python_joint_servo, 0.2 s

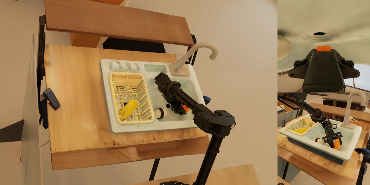R joints 5 36 0 -45 100 -38, 311 -85 31, -48 -74 -46, 82 -56 5, 31. Camera -12 501 780, 41 -44 -80, -18 -90 40
arm.servo_j([0.091, 0.632, -0.001, -0.787, 1.739, -0.661])
arm.gripper.move(0.031)

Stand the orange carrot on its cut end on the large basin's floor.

arm.servo_j([0.097, 0.672, 0.013, -0.808, 1.740, -0.663])
arm.gripper.move(0.000)
